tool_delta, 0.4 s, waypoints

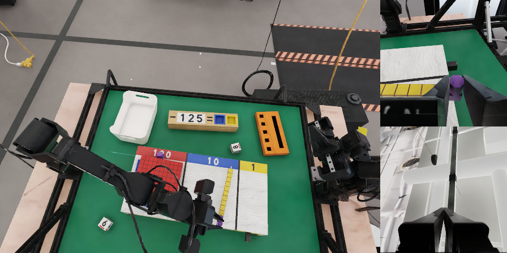R 309 489 240, -69 -62 37, -19 -33 -92, 0. L 90 661 38, 84 48 -25, -28 -1 -96, 14. Camera 824, 2 89 45, 100 -2 0

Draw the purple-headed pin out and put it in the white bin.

R500500500 L532498512500501500486
